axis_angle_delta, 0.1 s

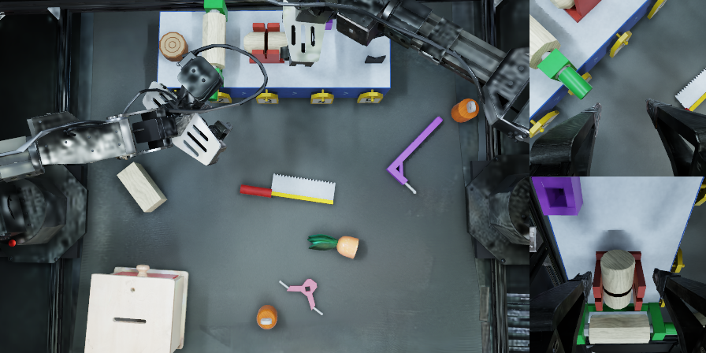R 300 -37 127, 3 17 -98, -100 1 -3, 59. L 157 88 137, 31 -44 -84, -70 -71 11, 43. Camera -5 -37 868, 8 6 -99, 0 -100 -6

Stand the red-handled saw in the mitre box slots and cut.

right position: 0.1 -0.4 2.8; rotation: 0.71 -0.64 -0.27 1.4; gripper: 6.0
left position: -3.3 -0.3 -2.4; rotation: -0.33 -0.41 -0.85 21.0; gripper: 4.2
